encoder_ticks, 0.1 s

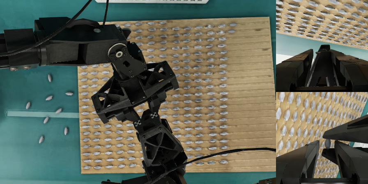R joints 21 25 3 -48 66 16, -32 6 96, 61 30 -73, 65 34 68, 15. L joints 12 18 11 -40 60 -84, -19 13 97, -51 -24 -82, 44 -90 -1, 17. Camera -5 10 686, 5 3 -100, 1 -100 -3
2289,2329,2087,1505,2800,2227,15,2190,2255,2169,1596,2726,1091,17

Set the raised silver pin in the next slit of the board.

2288,2324,2095,1504,2797,2230,16,2190,2258,2163,1594,2727,1097,13
